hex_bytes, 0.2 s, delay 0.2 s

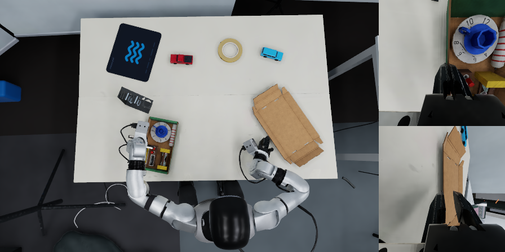R 339 1172 69, 37 52 77, 49 -82 31, 18. L -202 1178 69, 6 97 23, 98 -1 -19, 2. Camera 1222, 0 99 11, 100 0 0

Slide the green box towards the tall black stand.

7FB7F97FF8087FB7FEC8C7CC75E7F182A7F0763FFF
